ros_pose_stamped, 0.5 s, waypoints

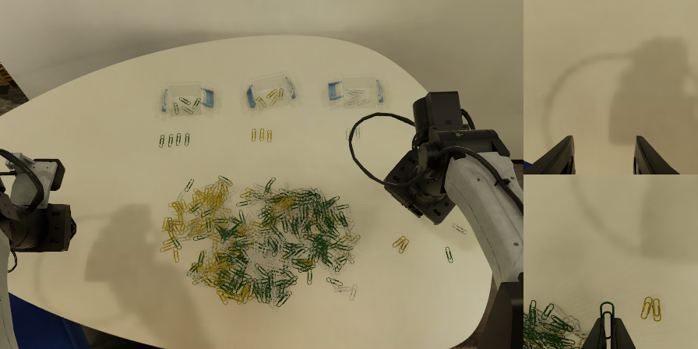R 331 -208 87, 19 4 -98, -65 -75 -15, 7. L 265 349 129, 33 -1 -94, 0 -100 0, 40. Camera 3 -5 853, 44 4 -90, 2 -100 -4
right_pose: {position: {x: 0.3311, y: -0.2082, z: 0.0872}, orientation: {x: -0.931, y: 0.353, z: -0.080, w: 0.052}}
right_gripper: {position: 0.0067}
left_pose: {position: {x: 0.2650, y: 0.3486, z: 0.1293}, orientation: {x: 0.986, y: -0.001, z: 0.167, w: 0.003}}
left_gripper: {position: 0.0395}

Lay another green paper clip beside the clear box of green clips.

right_pose: {position: {x: 0.4371, y: -0.0231, z: 0.0813}, orientation: {x: -0.966, y: 0.173, z: -0.139, w: 0.135}}
right_gripper: {position: 0.0058}
left_pose: {position: {x: 0.2652, y: 0.3487, z: 0.1293}, orientation: {x: 0.986, y: -0.001, z: 0.167, w: 0.002}}
left_gripper: {position: 0.0399}
